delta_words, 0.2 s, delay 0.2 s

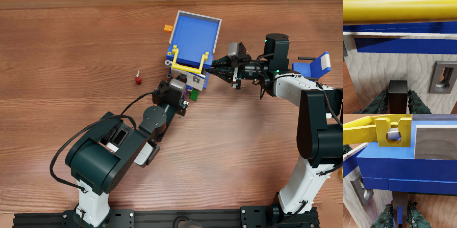R 116 757 404, -97 17 16, 16 0 99, 12. L 30 767 368, 43 6 90, 90 2 -43, 16. Camera 899, 0 95 33, 100 0 0

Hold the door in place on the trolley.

R right 0 tipaway 0 close 11 L down 12 tipnear 1 tipleft 1 close 16
